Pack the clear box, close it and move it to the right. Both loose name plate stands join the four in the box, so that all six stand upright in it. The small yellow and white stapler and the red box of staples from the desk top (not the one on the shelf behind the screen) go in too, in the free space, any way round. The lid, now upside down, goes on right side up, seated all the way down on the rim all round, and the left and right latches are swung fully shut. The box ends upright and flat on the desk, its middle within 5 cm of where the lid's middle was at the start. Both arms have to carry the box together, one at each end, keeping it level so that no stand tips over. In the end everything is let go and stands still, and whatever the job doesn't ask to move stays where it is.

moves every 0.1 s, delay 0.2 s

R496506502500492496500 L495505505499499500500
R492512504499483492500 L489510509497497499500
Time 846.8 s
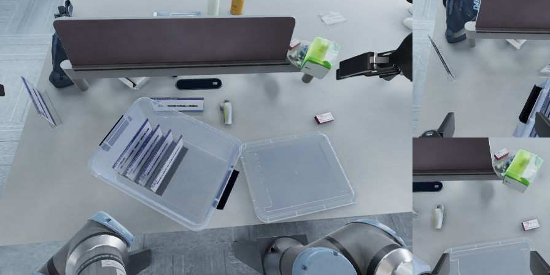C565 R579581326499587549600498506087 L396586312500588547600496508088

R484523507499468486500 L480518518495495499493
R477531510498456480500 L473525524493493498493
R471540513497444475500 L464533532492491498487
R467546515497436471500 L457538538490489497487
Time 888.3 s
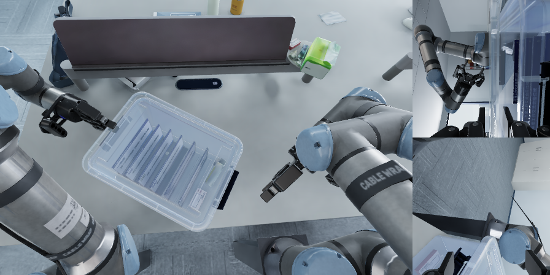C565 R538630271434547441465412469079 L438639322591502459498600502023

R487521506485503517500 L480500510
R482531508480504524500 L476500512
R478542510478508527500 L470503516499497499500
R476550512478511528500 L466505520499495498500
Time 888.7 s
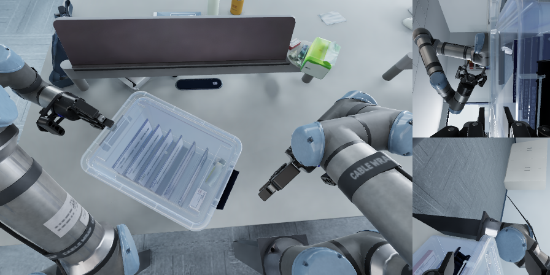C565 R536633271430539439471408475079 L435639323591503458498600502023

R478549511481512524500 L468517521498493498534
R481545510485512519500 L471528521498491498534
R487533506490509512500 L484533515498493498540
R492522504494506507500 L495535508499495499540
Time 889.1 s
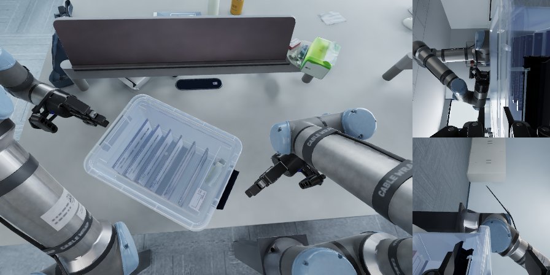C565 R530644274420508441494400495079 L427641328593501462499600501024

R496512502497504503500 L500527503500497499540
R499506500 L503518500500498499527
R500503500 L502510500500499500517
L501505500500500500516
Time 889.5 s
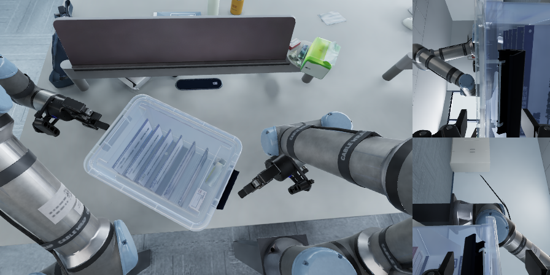C565 R528649276417501445499400499079 L426648330594500466500600500063

L500502500
hold
hold
hold
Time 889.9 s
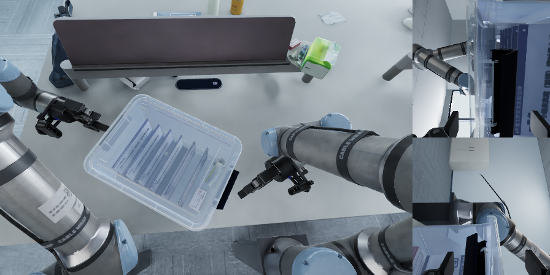C565 R528650275416500445500400500079 L426650330594500466500600500080

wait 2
L501497500500500500485
L502495499500500500485
L503492498500500500465
L503489498500499500465
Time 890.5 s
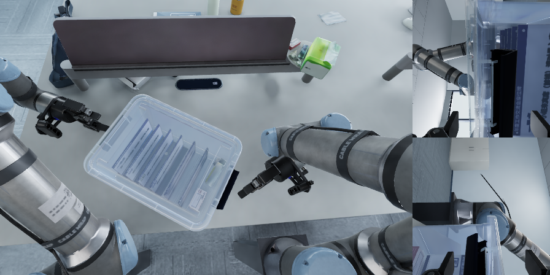C565 R528650275416500446500400500079 L426650330594500466500600500080

L504487497500499500460
L504487497500499500460
L504487497500500500460
L504488497500500500465
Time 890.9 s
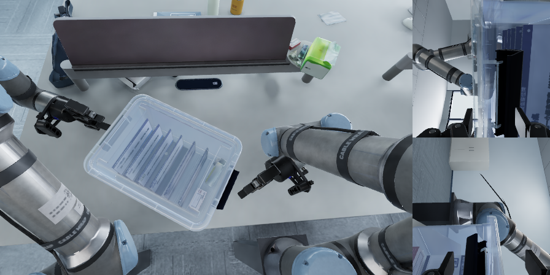C565 R528650275416500445500400500079 L427648329594500466500600500044

L503489497500500500470
L503490498500500500476
L508493496500500500489
L513495493500500500491
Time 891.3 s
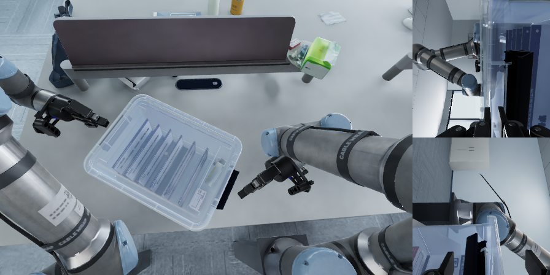C565 R528650275416500445500400500079 L427645329594500466500600500011

L514497493
L513498494
L511499495
L509499496
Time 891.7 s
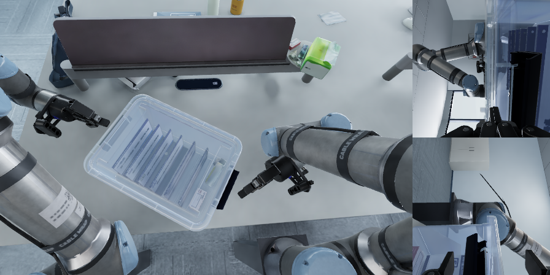C565 R528650275416500445500400500079 L430644328594500466500600500000

L507499497
L504499498
L500499500
L496499502
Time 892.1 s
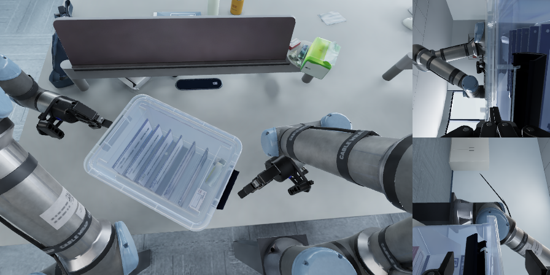C565 R528650275416500445500400500079 L432644327594500466500600500000

L496499502
L496499502
L497500501
L498500500
